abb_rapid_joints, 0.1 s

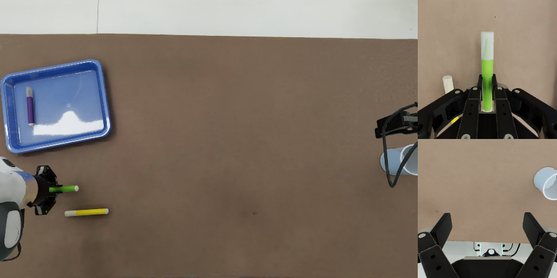R joints -4 0 5 -92 1 88 1, 538 -388 322, -8 3 -100, 1 -100 -3, 88. L joints 4 -13 -3 -149 0 136 -89, 417 444 45, -1 1 -100, 100 5 -1, 15. Camera 444 12 865, 15 -2 -99, 0 -100 2
T_ROB_R: MoveAbsJ [-4.1,0.5,4.5,-92.2,1.0,88.3,1.0], vmax, fine, tool0;
T_ROB_R: g_MoveTo 87.6;
T_ROB_L: MoveAbsJ [3.6,-13.3,-2.8,-149.5,-0.3,136.3,-88.9], vmax, fine, tool0;
T_ROB_L: g_MoveTo 15.4;

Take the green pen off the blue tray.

T_ROB_L: MoveAbsJ [3.5,-12.5,-2.6,-150.8,-1.4,138.9,-88.1], vmax, fine, tool0;
T_ROB_L: g_MoveTo 0.0;
